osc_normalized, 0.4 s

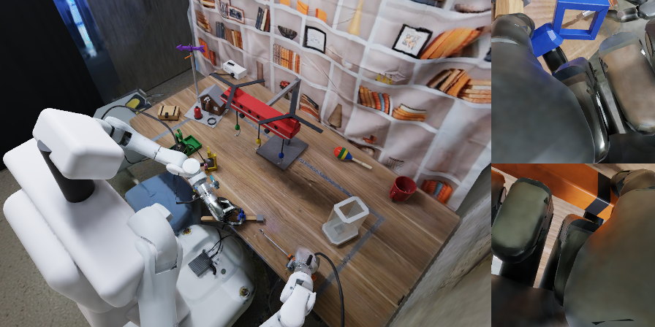R 356 -388 39, -1 17 -99, -100 0 1, 14, tips -39 -149 239, -39 -172 240, -18 -139 143, 9 -133 147, 29 -139 138. L 349 -124 38, 70 -67 -26, -69 -72 0, 13, tips -11 163 229, -13 184 229, 1 151 133, 23 148 131, 42 154 122. Camera -56 -562 1185, 42 43 -80, 72 -70 0

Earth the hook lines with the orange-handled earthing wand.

[0.007, 0.126, 0.215, 0.217, 0.190, -0.059, 1.00, 0.000, 0.000, 0.000, 0.000, 0.000, 0.000, 0.000, 0.000, 0.000, 0.000, 0.000, 0.000, 0.000, 0.000, 0.000, 0.000, 0.000, 0.000, 0.000, 0.000, 0.000, 1.00, 0.000, 0.000, 0.000, 0.000, 0.000, 0.000, 0.000, 0.000, 0.000, 0.000, 0.000, 0.000, 0.000, 0.000, 0.000]
